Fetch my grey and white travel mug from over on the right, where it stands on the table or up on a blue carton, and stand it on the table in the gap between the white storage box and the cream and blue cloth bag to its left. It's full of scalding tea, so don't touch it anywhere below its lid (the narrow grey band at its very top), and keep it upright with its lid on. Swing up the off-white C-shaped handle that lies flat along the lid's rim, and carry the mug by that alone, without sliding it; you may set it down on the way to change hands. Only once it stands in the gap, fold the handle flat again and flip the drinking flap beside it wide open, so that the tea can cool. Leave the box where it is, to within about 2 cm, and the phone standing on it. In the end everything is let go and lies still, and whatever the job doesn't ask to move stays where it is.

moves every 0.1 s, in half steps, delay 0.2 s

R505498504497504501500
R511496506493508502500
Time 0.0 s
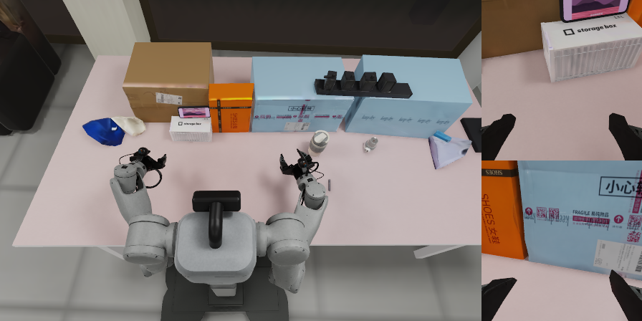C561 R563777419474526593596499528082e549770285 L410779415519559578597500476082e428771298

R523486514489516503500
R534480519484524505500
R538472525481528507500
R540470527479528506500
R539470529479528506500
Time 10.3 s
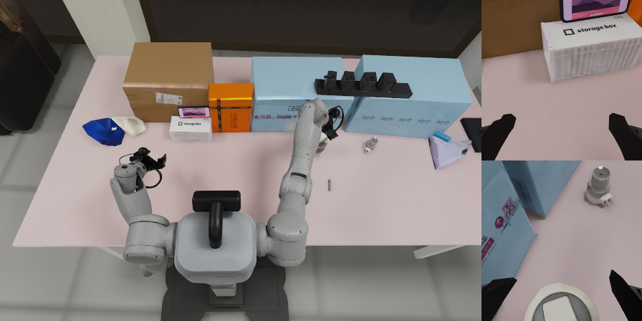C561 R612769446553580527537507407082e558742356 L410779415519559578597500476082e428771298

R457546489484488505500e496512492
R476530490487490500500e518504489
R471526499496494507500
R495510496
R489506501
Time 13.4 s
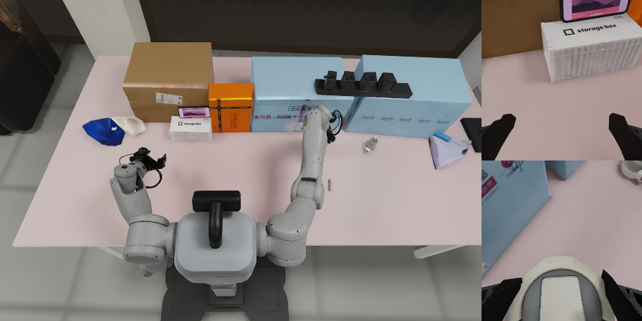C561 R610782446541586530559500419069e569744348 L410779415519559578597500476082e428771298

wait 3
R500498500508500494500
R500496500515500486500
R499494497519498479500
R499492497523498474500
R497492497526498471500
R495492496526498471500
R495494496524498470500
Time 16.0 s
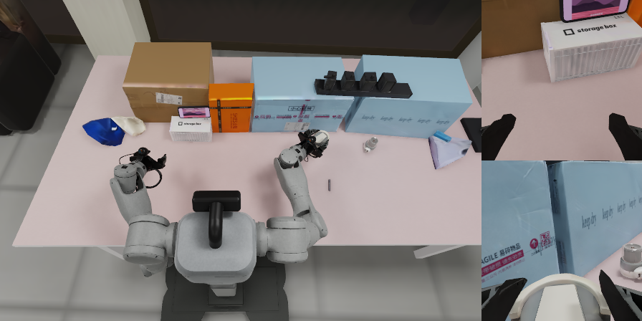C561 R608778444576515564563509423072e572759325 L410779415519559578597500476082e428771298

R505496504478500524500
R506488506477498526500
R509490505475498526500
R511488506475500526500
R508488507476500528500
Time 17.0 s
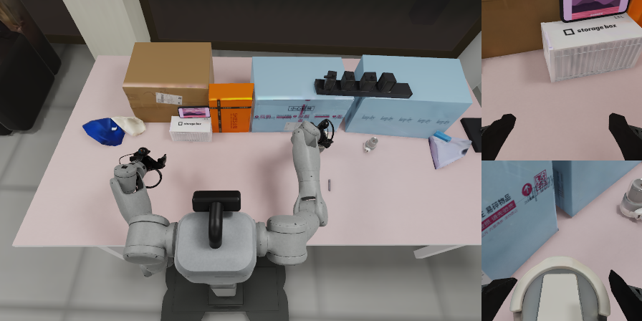C561 R609779445551575543563501423081e572749340 L410779415519559578597500476082e428771298

R506496506474500529500
R505504506486500517500
R503512505496500505500e518480504
R500520500e524490491
R508512496
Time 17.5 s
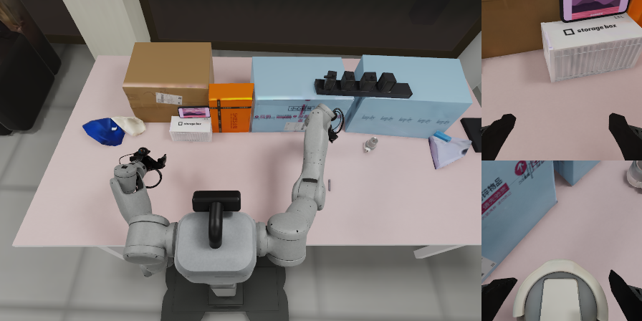C561 R609781447538587532564501423081e570741350 L410779415519559578597500476082e428771298

R499510497
R497512497
R495508494
R494502494e521496488
R495500494500500500486e520494490
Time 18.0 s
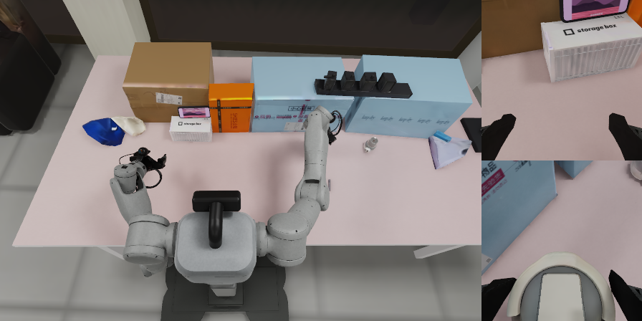C561 R609783446539587532564499423081e573741348 L410779415519559578597500476082e428771298

R504498495499500497486
R500498500500500500491
R500500500500500500491
R500500500500500500492
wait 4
R500496500509500490490
R500494500519500479490
R501496498514498483490
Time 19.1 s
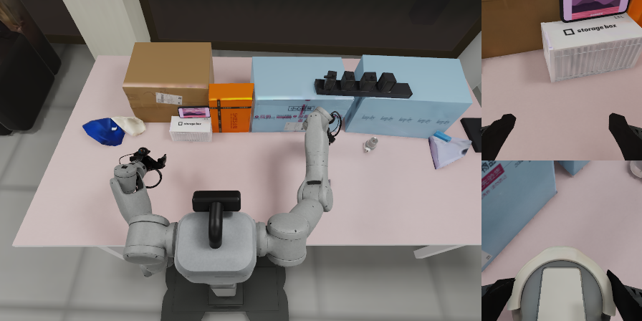C561 R609783445541585533563500422076e575741346 L410779415519559578597500476082e428771298

R498498499504498495490
hold
hold
hold
R502496501512500489490
R502492501522500478490
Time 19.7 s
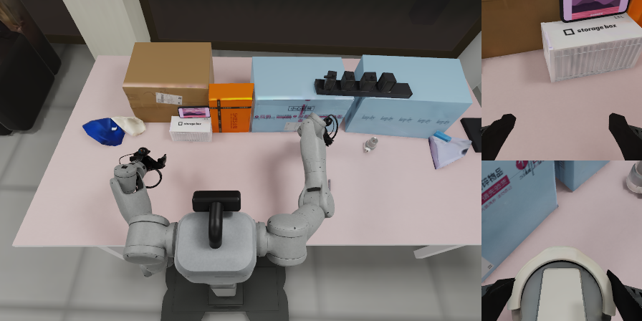C561 R609783445546580539564500423076e577745340 L410779415519559578597500476082e428771298

R497494495526498472490
R495494496526498471490
R497494497526500471490
R495496496526498472490
R495494496526498472490
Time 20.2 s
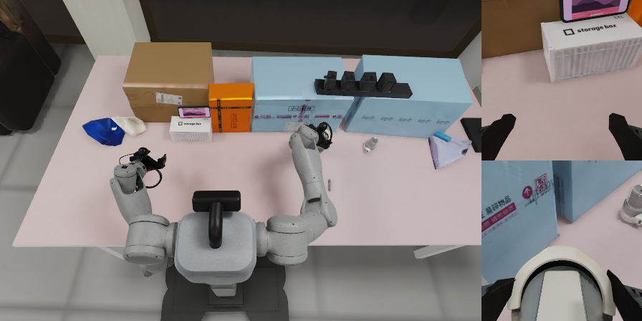C561 R609781445563557554563503423076e579750332 L410779415519559578597500476082e428771298

R495494494524500472490
R493496496524498472490
R495498496526498472490
R495502496526500472490
R495502496524500472490
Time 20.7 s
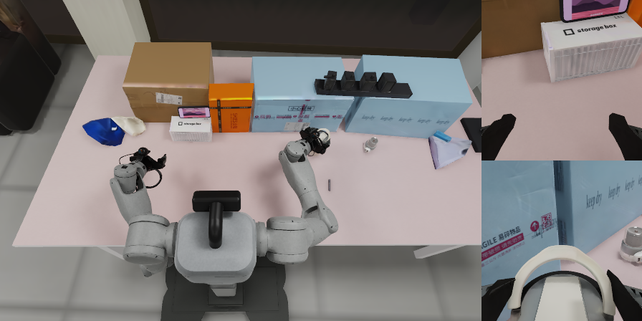C561 R609778444573525564565506424076e579754326 L410779415519559578597500476082e428771298

R495504496514500483490
R499506497
hold
hold
hold
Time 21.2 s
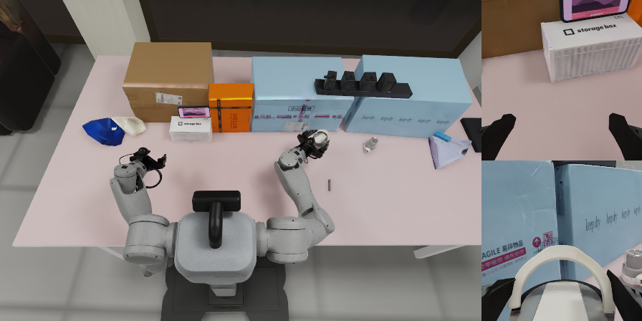C561 R608778444575509566565506425076e577756326 L410779415519559578597500476082e428771298

hold
R499498502500500500514
R499498502500500500507
R500498500500500500505
hold
hold
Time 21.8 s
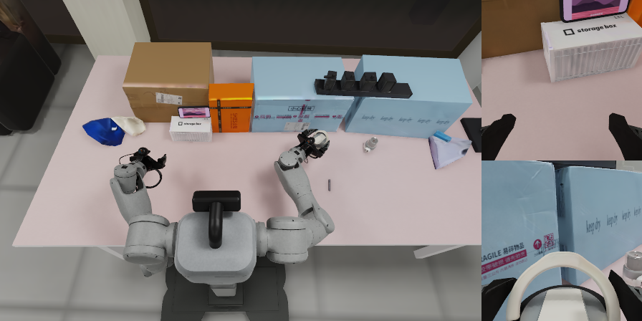C561 R608778444575508566565506425082e577756326 L410779415519559578597500476082e428771298

hold
R492482491
R484460484501500503500
R487460488510504516500
R496472492517510526500
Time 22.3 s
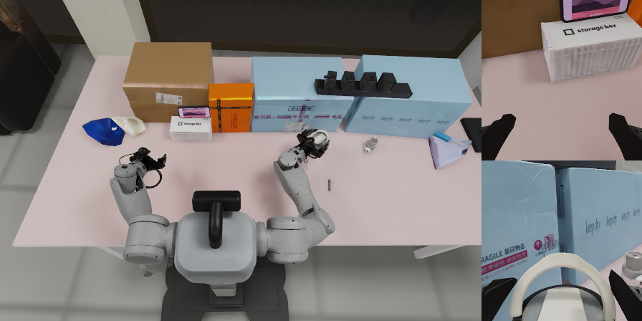C561 R606774443575509566565506425082e577756325 L410779415519559578597500476082e428771298

R501480496519512531500
R499484497519512531500
R500488500519512531460
R497494501521512534460
R498496499521514534460e468516507
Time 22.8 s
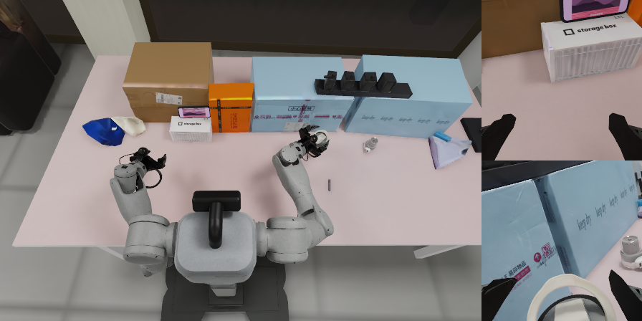C561 R606770441577520560551537422059e574757325 L410779415519559578597500476082e428771298

R498494499519514531479e466516508
R500498500519512531491
R501496498521512532500
R500494500521514532500
R497496501521512534500
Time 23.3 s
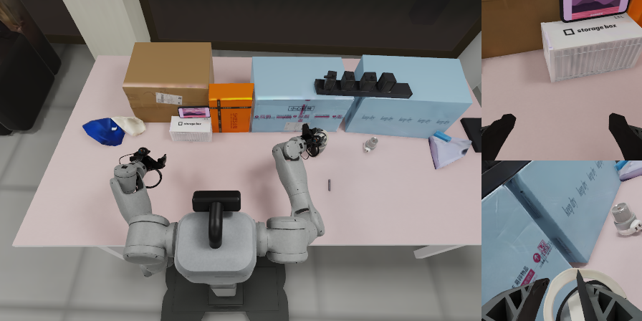C561 R606770441577531556530559425029e568760327 L410779415519559578597500476082e428771298

R500496500521512534500
R500494500519514531500e468510509
R497494501519512531500e465510510
R497496501521512534500
R503494499521514532500
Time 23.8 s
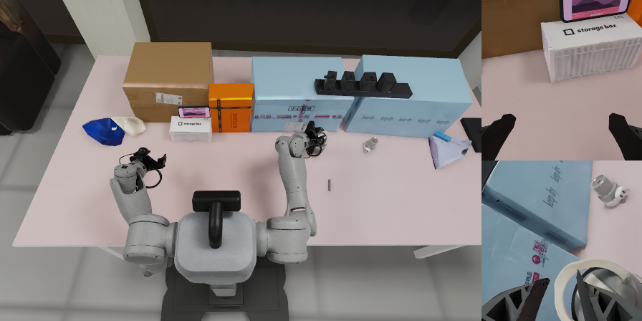C561 R605770441572544554502576435029e563761329 L410779415519559578597500476082e428771298

R500494500521514532500
R497494501521512532500
R499494502519512531500
R500494500519512531500
R500494500521512532500
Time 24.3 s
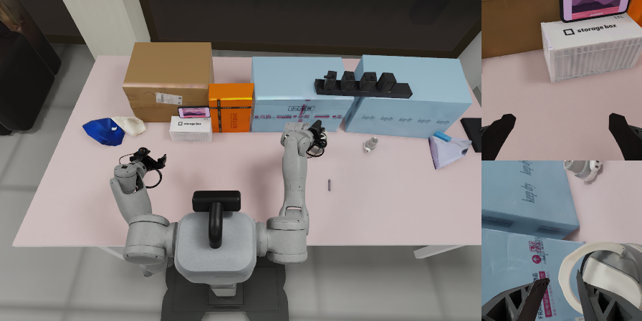C561 R605769441563555555470583453029e557763331 L410779415519559578597500476082e428771298

R500496500513508519500e477502507
R500496500505504506500e486500506
hold
hold
hold
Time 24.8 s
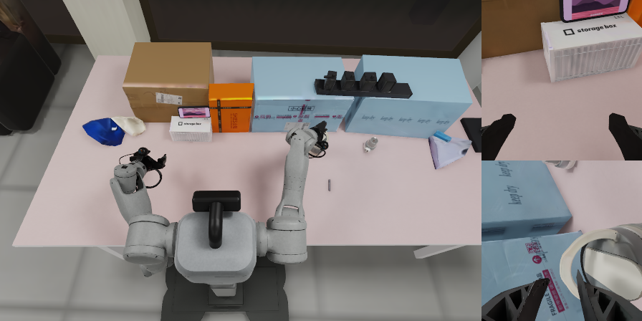C561 R605769440559557556458582460029e554763333 L410779415519559578597500476082e428771298

R506508508499500502500
R512518514497500503500
R516524516
R517518514
R515516511
R512512510
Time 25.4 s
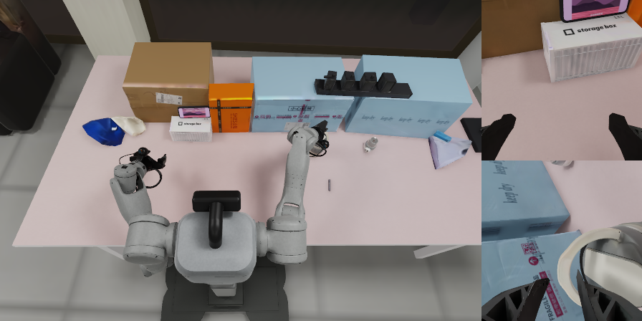C561 R607772443559559556457581460029e554762334 L410779415519559578597500476082e428771298

R507508504
R507508504
R511510506
R510512507
R510508507
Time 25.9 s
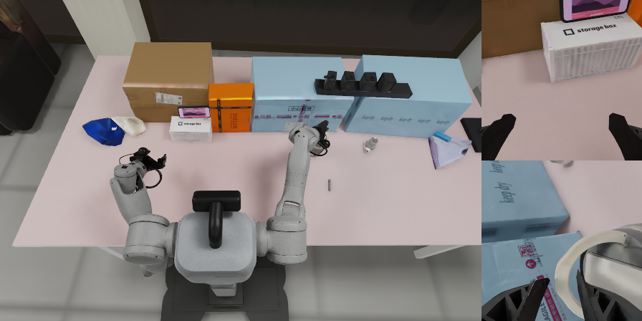C561 R609775445559559556457581460029e554761335 L410779415519559578597500476082e428771298

R505506504500500500471
R504502499500500500471
R503502499500500500485
R503500499500500500488
R503500499500500500488
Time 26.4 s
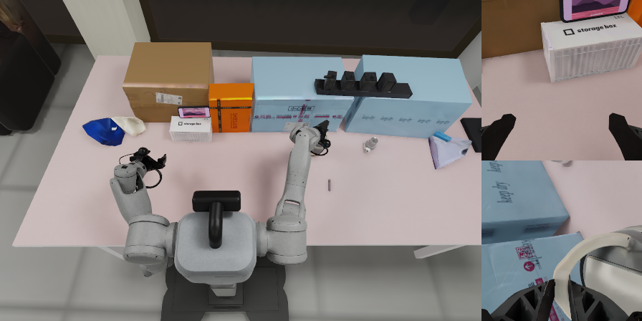C561 R610776446559559556457581460013e554761335 L410779415519559578597500476082e428771298

R503500499500500500488
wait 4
R497496497511500487490
R495490496522500476490
R483494493526500472490
R483492493526500472490
R483494493526500471490 Le518502510
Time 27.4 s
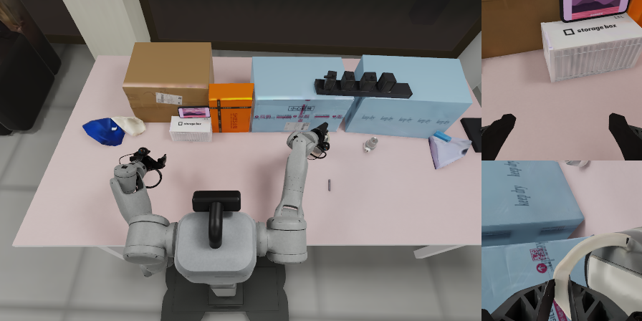C561 R610774445566542562469591471013e552765330 L410779415519559578597500476082e428771298

R484496491528498471490 Le521504513
R485494493515498486490 L501496503
R493490496
R484458503501496498490
R473442504503490499490
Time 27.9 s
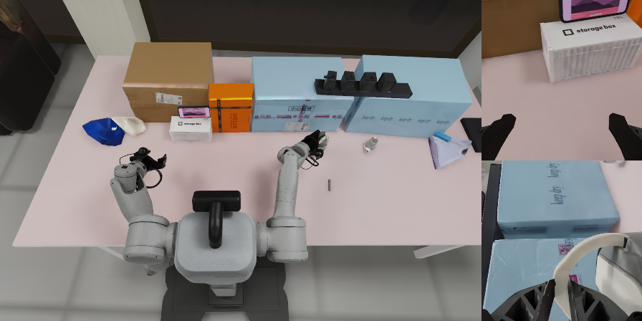C561 R608773443571521567485598486013e547769321 L411779415519559578597499476082e431771299

R446454504503482499490 Le523502514
R430478503503476499490 Le527502515
R432494502501476498490
R433494500501476498490
R428492502503474499490
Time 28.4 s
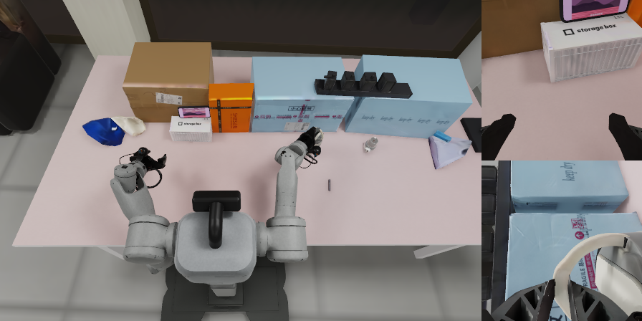C561 R596766444560520577488598484013e548770316 L411779416519559578597499476082e433772301

R424494501502474501490
R425494499502474501490
R422492501503472499490 Le516500509
R424494501501472498490 Le518500510
R424494501500474500490
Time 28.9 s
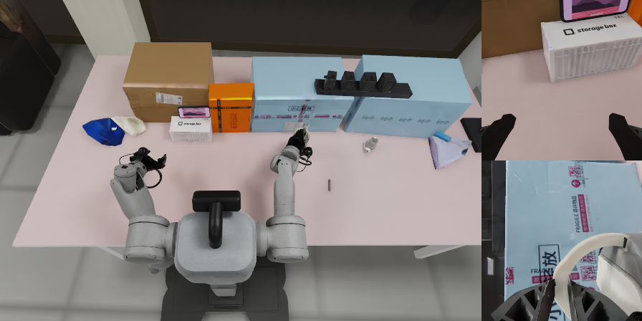C561 R578766444541520589492598482013e549771308 L410779415519560578597500476082e434772301

R422494501502472501490e495502482
R422494501502472501490e495502482
R425494497502474501490
R423492499502474501490
R424494501502474501490
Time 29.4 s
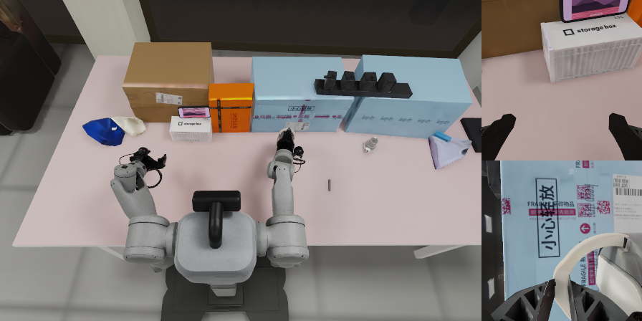C561 R559766444518520596496598480013e550771303 L410779415519560578597500477082e435772302

R424492501503474499490
R422494501503472499490
R423494499502472501490
R425494499502474501490 L508498501502502501477
R422492501502472501490 L518496504502504501477e515500505
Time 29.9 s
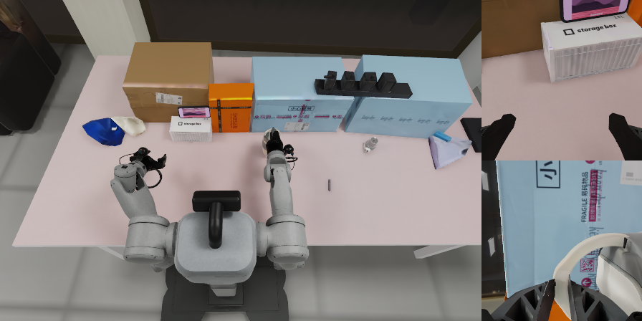C561 R541766444495520598501598480013e552771302 L410779415519559578597500476082e436772302

R422492501502472501490 L522496503503504499486e515500505
R426492502502474501490 L537490508505508497500
R422494501502474501490 L552488508506512500500
R424494501502474501490 L558488508506514500500
R424494501500472500490 L560488509507514498500
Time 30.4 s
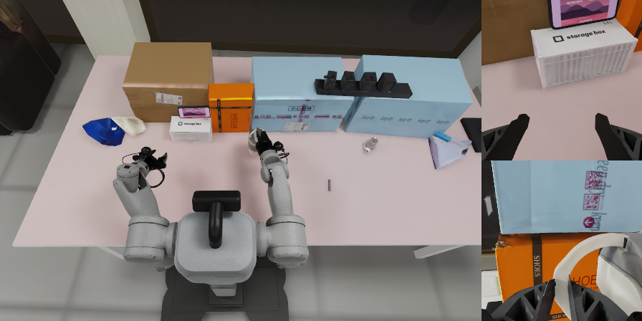C561 R522766443472520594506598481013e554771305 L417776417524557579596501471060e439772303

R422492501500472500490 L562488509507514498500
R424492501502474501490e488498530 L563488507506514500500
R424496501502474501490e486498531 L563488507506514500500
R422494502501474503490 L562488509507516498500
R422492501501474503490 L562486509507514498500
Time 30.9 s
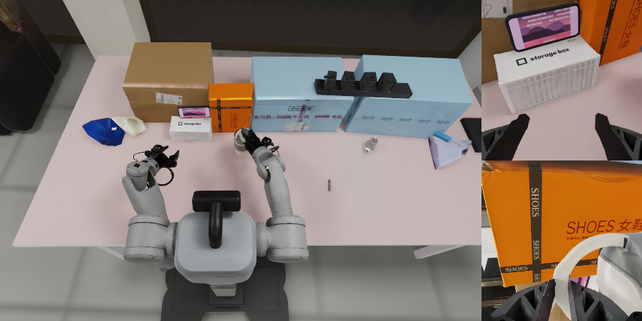C561 R501766442449520583511598483012e554770312 L434772419535551579591503458060e443772303

R422492501502472501490 L564486510507514498500
R422492501502472501490 L570482510509516499500
R432490502501478503490 L560486509506514500500
R441494500501482503490 L562486509506514500500e499500504
R448498500501482503490 L568484511509516499500e498500506
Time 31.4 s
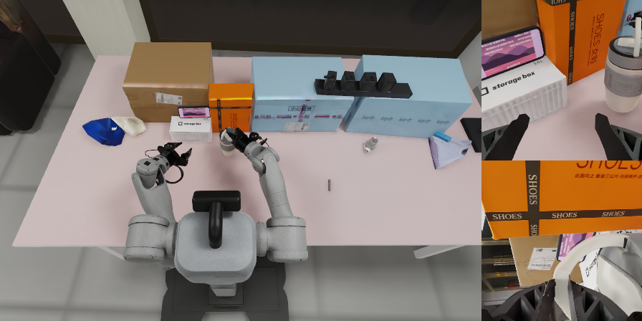C561 R486766442433520571514598485012e552768320 L448769421544546577586505448060e445772303

R456498501501484503490 L560488509506514500500
R472500502500492500490 L550490507506512500500
R483504501500496500490 L544490508506510500500
R487506500 L540492506504510499500
R489504501 L534492505503508499500
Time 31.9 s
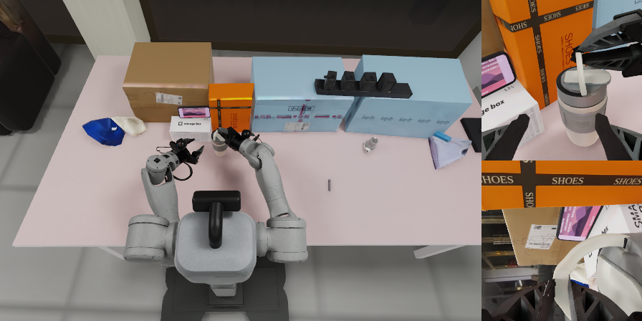C561 R478768442426521564515598487012e551767325 L461766423552541575579508440060e446771305

R487500500501496503490 L528494505503506499500
R487500500 L522496503
R491502501 L512498502
R493504502 L506500500
R494506500 Le490502499
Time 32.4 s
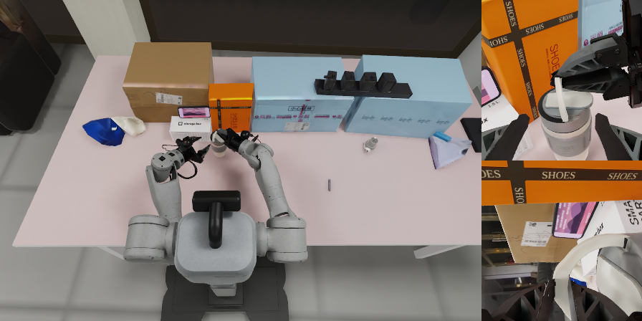C561 R477771442425520563515598487012e551767325 L467764424556539573577509437060e447771306

R492506499 Le488502498
R492506499
R492506498
R492500498501500503514
R492498498500500500512
